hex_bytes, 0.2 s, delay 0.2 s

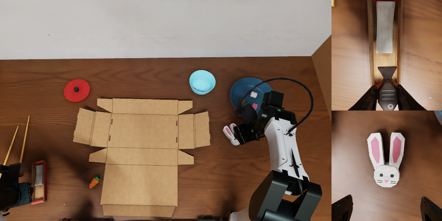R 308 794 259, -6 99 16, 94 0 34, 66. L -469 806 52, -3 97 25, 98 -2 21, 19. Camera 896, 1 91 41, 100 -1 0

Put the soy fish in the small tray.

8008008008008008004557F97F58598057EA816FFF
